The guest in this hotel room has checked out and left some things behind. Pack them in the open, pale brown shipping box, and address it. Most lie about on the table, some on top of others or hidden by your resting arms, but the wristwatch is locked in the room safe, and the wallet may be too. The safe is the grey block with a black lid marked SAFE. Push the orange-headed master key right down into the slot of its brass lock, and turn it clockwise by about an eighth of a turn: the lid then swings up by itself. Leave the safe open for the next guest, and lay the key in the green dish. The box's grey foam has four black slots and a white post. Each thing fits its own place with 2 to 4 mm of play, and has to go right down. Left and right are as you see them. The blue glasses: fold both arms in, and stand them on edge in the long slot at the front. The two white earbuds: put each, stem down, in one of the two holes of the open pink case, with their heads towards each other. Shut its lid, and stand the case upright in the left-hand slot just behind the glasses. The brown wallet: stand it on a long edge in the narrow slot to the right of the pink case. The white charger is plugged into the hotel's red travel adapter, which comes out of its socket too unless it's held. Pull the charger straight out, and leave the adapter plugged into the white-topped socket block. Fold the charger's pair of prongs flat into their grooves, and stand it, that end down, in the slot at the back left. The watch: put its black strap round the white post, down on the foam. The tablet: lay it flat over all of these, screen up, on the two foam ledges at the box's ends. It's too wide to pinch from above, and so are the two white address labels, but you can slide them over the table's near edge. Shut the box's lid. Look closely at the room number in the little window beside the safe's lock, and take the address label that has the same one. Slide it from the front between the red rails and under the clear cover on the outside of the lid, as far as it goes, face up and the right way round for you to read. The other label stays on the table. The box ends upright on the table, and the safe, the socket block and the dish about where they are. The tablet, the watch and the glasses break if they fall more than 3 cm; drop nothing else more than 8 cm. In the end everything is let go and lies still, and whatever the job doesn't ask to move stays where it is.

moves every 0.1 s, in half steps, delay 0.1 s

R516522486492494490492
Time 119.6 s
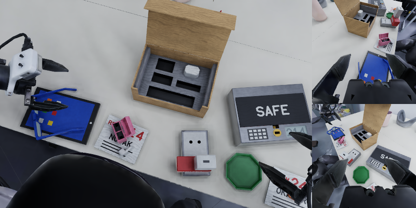C572 R557631269440550562576510565082e561614203 L455644303582557506512493401082e413622257

R534542471486488479492
R531538474487490481500
R534542471486488477490
R539548465483484474491e508468497
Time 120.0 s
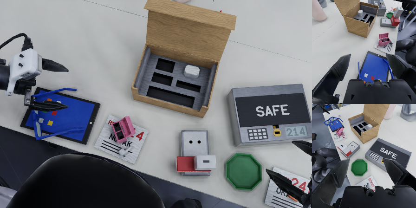C572 R561636265441558556573508568072e561613203 L455644303582557506512493401082e413622257

R533538472486488479495e508464497
R532540470486488479490
R534546469488486479490
R531536474489488481495
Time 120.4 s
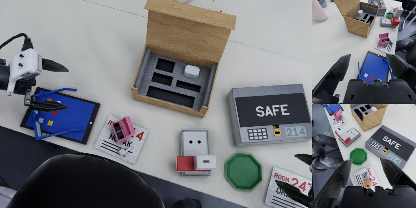C572 R567643260446570546569505573059e562609203 L455644303582557506512493401082e413622257

R534538471486488479490e506482511
R538546468483486476490e506480513
R531536474487488481494
R530534477490490482491
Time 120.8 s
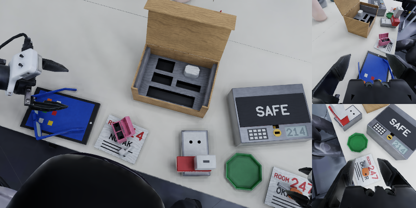C572 R573651255452580536563503577048e563607204 L455644303582557506512493401082e413622257

R531534474487490481492
R531534474489490481495
R522526479491492486500e503490509
R516524486492494490500e503490509
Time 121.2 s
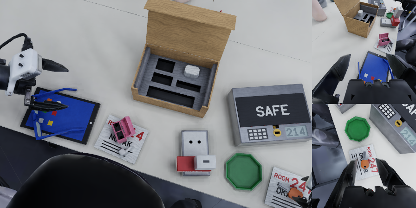C572 R578656251459587528559502581039e564607206 L455644303582557506512493401082e413622257

R512520492495496493500
R509520495
R508520493497500497500
R509516495496498495500
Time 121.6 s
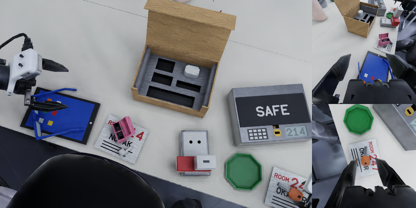C572 R579660249461589525557502582039e564607207 L455644303582557506512493401082e413622257

R509516495496498495500
R508516493
R507512495e502494506
R506506498e504490505
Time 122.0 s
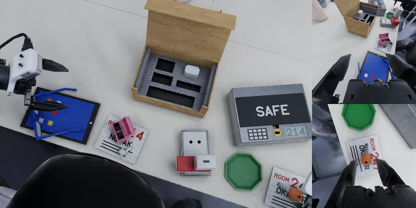C572 R580663249462590523556502583039e564609208 L455644303582557506512493401082e413622257

hold
hold
R506494500
R506494500
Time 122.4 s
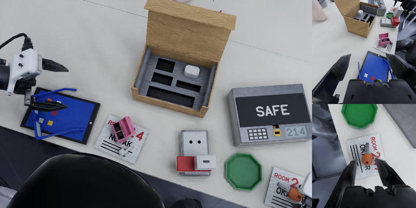C572 R580663248462590522556503583039e564608209 L455644303582557506512493401082e413622257

R503496501
hold
hold
hold
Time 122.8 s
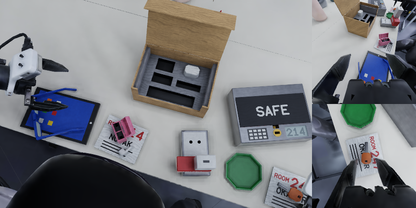C572 R581663248463590523556502583039e564607209 L455644303582557506512493401082e413622257

hold
R500506500499500498500
R502512499499500496500
R502516499
R502518499499502496500
R500516500
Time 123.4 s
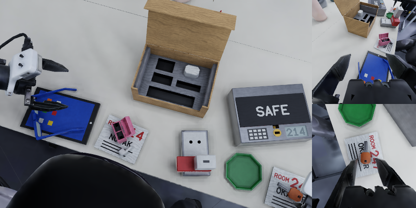C572 R581664249465591523556501583039e564608209 L455644303582557506512493401082e413622257

R499514498
R496512495
R496510495
R499506496498498501461
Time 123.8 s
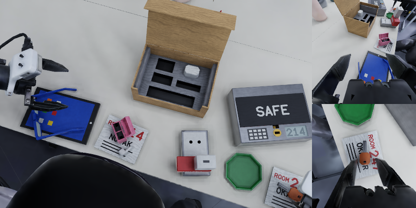C572 R581665249466591524557500582039e564608209 L455644303582557506512493401082e413622257

R499506496498498501461
R497506497498498501476
R497506497498500501477
R497506497498500501477
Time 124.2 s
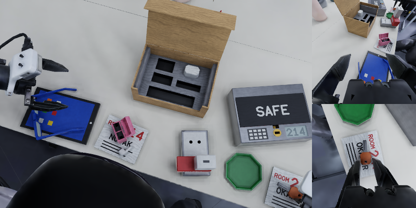C572 R582665249466591524557500582023e564609209 L455644303582557506512493401082e413622257

R499504496498500501477
R497504497
R497504497
R497504497
R497504497
R497504497
R499504496
R497504497
R499504496
R499504498
R499504498
R497504499
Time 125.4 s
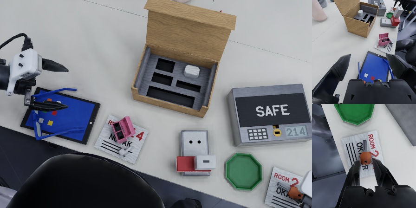C572 R582666249466591524557500582023e564609209 L455644303582557506512493401082e413622257

R497504499
R497504499
R497474497
R497444499
R495440510506490494490
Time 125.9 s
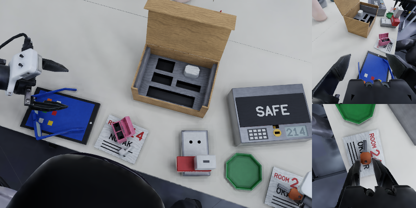C572 R581665247466592521557502582023e564607208 L455644303582557506512493401082e413622257

R499446532519478483490
R495462534521470476490
R497464535522466471490
R499466534521466469490
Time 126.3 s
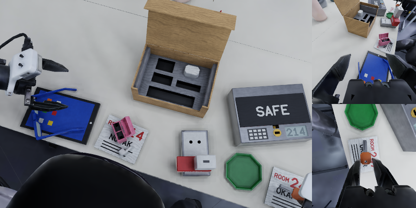C572 R580658250473593523544491589023e564600206 L455644303582557506512493401082e413622257

R497466535521466469490
R497466535522466471490
R496466537522464471490
R496466537522464471490
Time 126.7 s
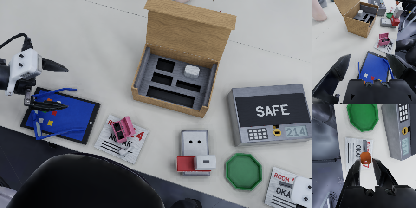C572 R580654253483595528524477594023e563593205 L455644303582557506512493401082e413622257

R495466535521466469490
R494466538522466471490
R493462547526464472490e478424548
R496456554530462471490e477420550
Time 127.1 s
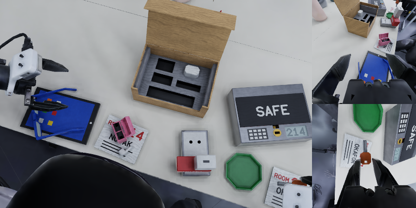C572 R579653253491595530506471595023e562588206 L455644303582557506512493401082e413622257

R491448573533458467490e477418561
R491424609548454466490e478430552
R495426601547454465490e478434546
R500424597546454463490e477440542
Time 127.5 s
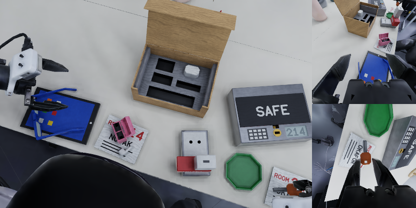C572 R577655253496595531485468594023e561584207 L455644303582557506512493401082e413622257

R500422597546454461490e476448536
R498432585541456465490e478460527
R500462542525466468490e481466524
R500474530521468469490e482470521
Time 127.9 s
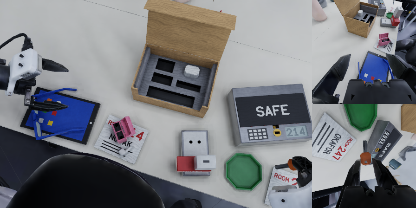C572 R575646266502585553453454575023e560580208 L455644303582557506512493401082e413622257

R501476527519468468490e481474519
R502480523517468469490e485480518
R502480523517468469490e486482515
R502482523517468469490e488486515
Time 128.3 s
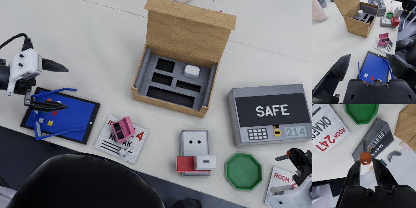C572 R574644270505579561435456562023e560579208 L455644303582557506512493401082e413622257

R502482523519470468490e490490514
R500484523519470468490e492494513
R496486525517468471490e494498513
R496488525517468471490e498504511
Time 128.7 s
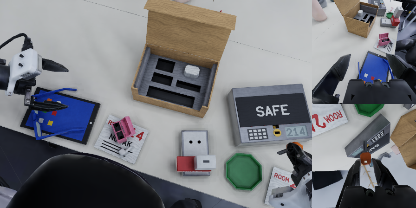C572 R573642273506571570418463544023e560580208 L455644303582557506512493401082e413622257

R498488524517468471490e500506511
R502486523519468468490e501508508
R504486524519468468490e503510508
R502486523519468468490
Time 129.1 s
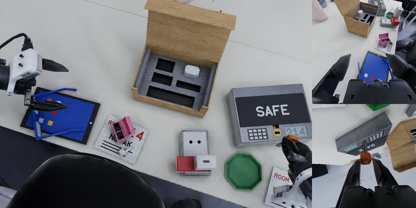C572 R571641277502563577406474523023e561583208 L455644303582557506512493401082e413622257

R502486523519470468490
R502486523519470468490
R502488523519470468490
R504494518512478475490
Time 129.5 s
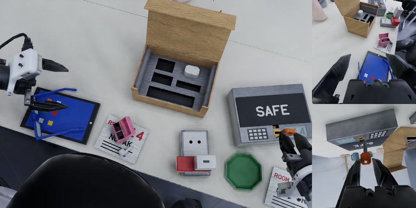C572 R570641281496555583401488503023e562587209 L455644303582557506512493401082e413622257

R506500511507486483490
R507504508505492490490
R507504508506494492490e510524492
R509506507506496492490e510526492
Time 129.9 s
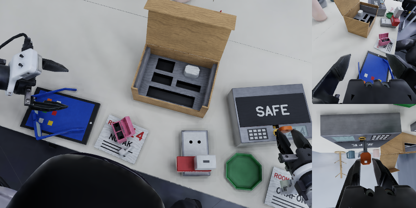C572 R569642282493552585400496494023e563590209 L455644303582557506512493401082e413622257

R508502506506496492490e509520490
R508498504504498494490e509514488
R507494502e509508488
R507494502e508506487
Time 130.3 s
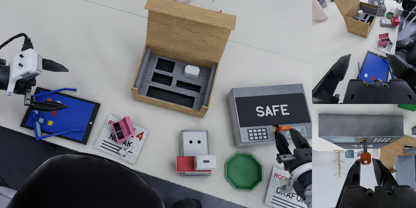C572 R569644283492550586400499492023e563593210 L455644303582557506512493401082e413622257

R507494502e508506487
R507494502e509506488
R507494502e508506487
R505494502e508506487
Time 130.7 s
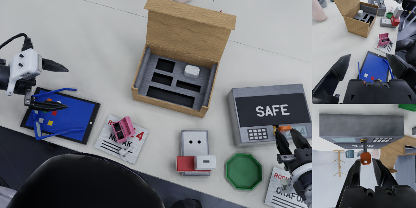C572 R570644283492550586400499492023e563593210 L455644303582557506512493401082e413622257

R503494503e508506487
R503494503e508506487
R501494502e508506487
R501496502e508508487
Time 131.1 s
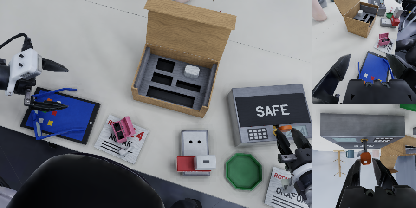C572 R570644283493550586400500492023e563593210 L455644303582557506512493401082e413622257

Re508508487
Re509508488
Re509508488
R500498500503502503490
R501498497505504507490
R501504497505502507490
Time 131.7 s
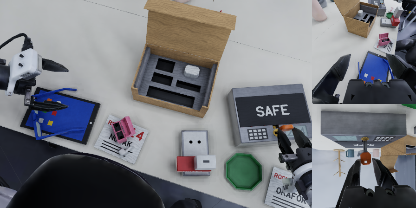C572 R570643283493549587400500492023e563593210 L455644303582557506512493401082e413622257

R501514497
R503512501
R501510502
R501508502
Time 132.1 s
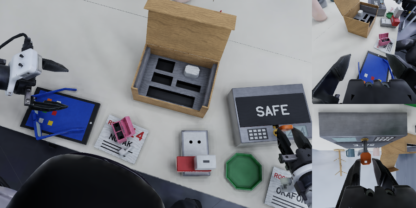C572 R571643283492547588400497493023e563594210 L455644303582557506512493401082e413622257

R501510502
R500514500e503498514
R499516498e501500515
R503526490
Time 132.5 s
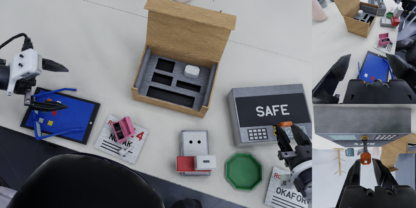C572 R570642286491545589400499490023e563595211 L455644303582557506512493401082e413622257

R506542481491506503490
R502532489494504502490
R500536487492502503490
R502540487490502501490
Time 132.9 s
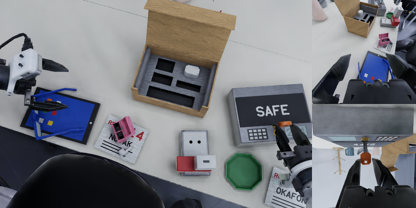C572 R570645285492544589400498492023e563595212 L455644303582557506512493401082e413622257

R503540484490502501490
R503532484490502501490
R501528485490502501490e501500508
R499528485490502501490e501498508
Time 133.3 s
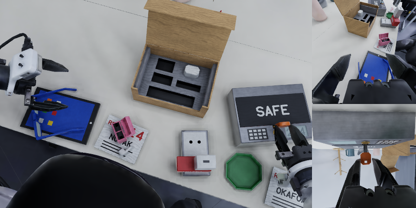C572 R570646285492544590400498492023e563597213 L455644303582557506512493401082e413622257

R500530483490502501490
R502530480491502503490
R502530482488502502490
R501528485488502502490
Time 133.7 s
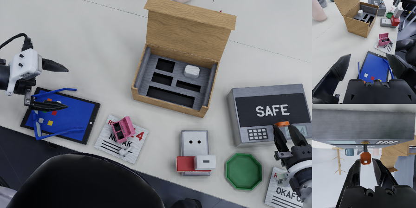C572 R570646285492543590400499491023e563596214 L455644303582557506512493401082e413622257

R501526485488502502490
R502524487488502502490
R502524487488502502490
R500524487490502501490
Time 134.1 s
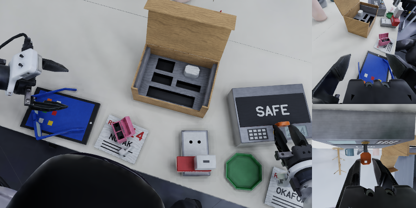C572 R570646285492543590400499491023e563596214 L455644303582557506512493401082e413622257

R499524485490502501490
R499524485490502501490
R499524485490502501490
R499524485491502503490
R499524485491502503490
R500524487490502501490
R499524485490502501490
R499508492494500502490
R497494499498500501490
R497484499
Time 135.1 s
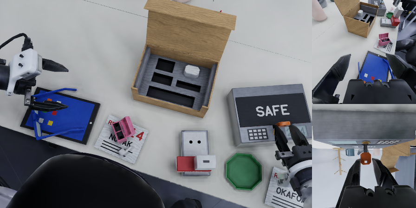C572 R571646285492544590400499492023e563596214 L455644303582557506512493401082e413622257

R498472501
R498468494498500501490
R497466491496500501490
R498474494
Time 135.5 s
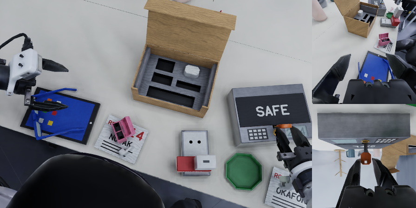C572 R571644283493549587400498493023e563593212 L455644303582557506512493401082e413622257

R496482501
R496480512509498501490
R496476514511496500490
R496476514511496500490
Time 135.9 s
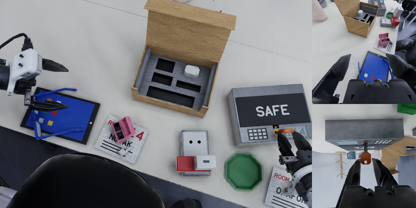C572 R571645281494552585400497495023e563591211 L455644303582557506512493401082e413622257

R496476514510496499490
R496478514510496499490
R501486508506500498490
R502492506
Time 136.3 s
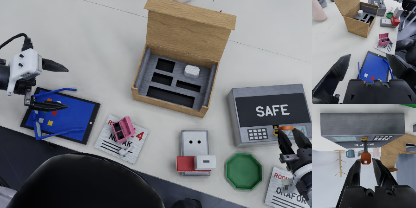C572 R570643283492550587400497493023e563591211 L455644303582557506512493401082e413622257

R501496504
hold
hold
hold
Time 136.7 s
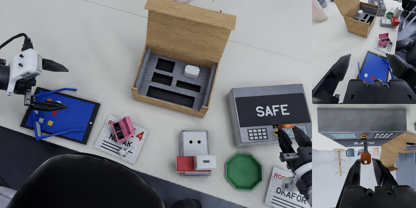C572 R570642283492549587400497492023e563590211 L455644303582557506512493401082e413622257

R501502497491512499490
R501504497482522498490
R499506496476530498490
R498510494472532497490
R498508494480520498490
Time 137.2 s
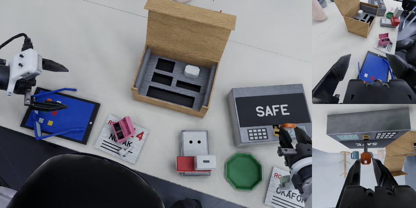C572 R571642283505557582400500506023e563588210 L455644303582557506512493401082e413622257

R496508495490508501490
R499504496
hold
hold
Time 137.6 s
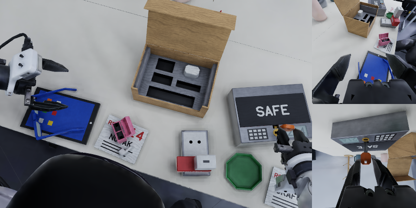C572 R571642283510562578401501512023e563587210 L455644303582557506512493401082e413622257

R499506498
R499510498498500501490
R500512500
R498514501
R500516500
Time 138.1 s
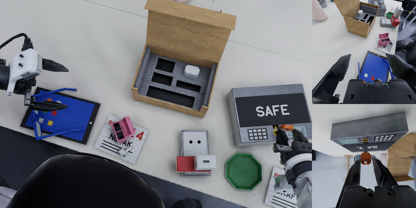C572 R570643283510562578401500512023e563588211 L455644303582557506512493401082e413622257

R499516498
R499518498
R499520498
R500520500
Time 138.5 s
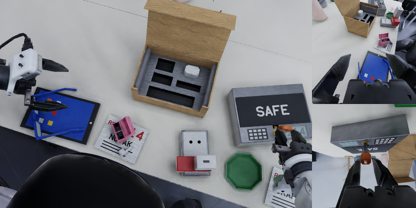C572 R571646283510562578401500513023e563589211 L455644303582557506512493401082e413622257

R500522500
R499520498
R499520498
R497520499
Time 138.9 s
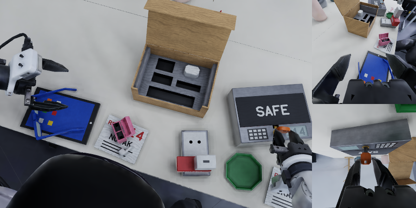C572 R571648283510562578401500513023e563591212 L455644303582557506512493401082e413622257

R497518499
R499512498
R499508498
R497508499
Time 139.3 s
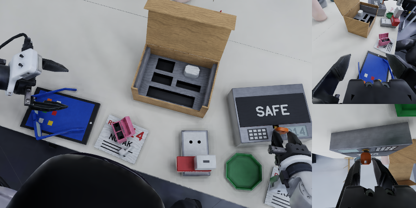C572 R571650283510562578401500513023e563592213 L455644303582557506512493401082e413622257

R497508499
R497506499
R497506499
R497506499
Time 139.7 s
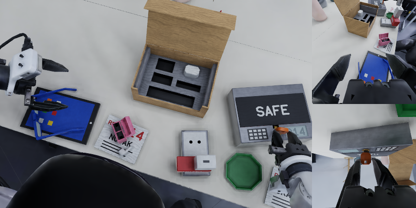C572 R571650283510562578401500512023e563592213 L455644303582557506512493401082e413622257

R497506499
R497506499
R497506499
R497506499
R497506499
R497506499
R497506499498514501490
R497506499496528501490
R497506497496538501490
R495506498495540504490
